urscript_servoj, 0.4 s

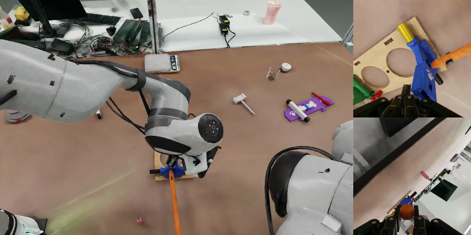R joints 102 49 36 -107 -78 76 25, -165 -21 73, 88 34 -32, -3 72 69, 22. L joints -61 26 -19 -109 36 116 23, 205 -23 126, 34 24 -91, -81 57 -15, 1. Camera -202 3 857, 62 -6 -79, -10 -99 0
servoj([1.7737, 0.8481, 0.6237, -1.8673, -1.3670, 1.3245, 0.4316]) # right
rq_move(190) # right
servoj([-1.0733, 0.4452, -0.3379, -1.8937, 0.6309, 2.0318, 0.4036]) # left
rq_move(253) # left

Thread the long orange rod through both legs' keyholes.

servoj([1.7926, 0.8817, 0.6183, -1.8291, -1.3605, 1.3083, 0.4400]) # right
rq_move(255) # right
rq_move(255) # left
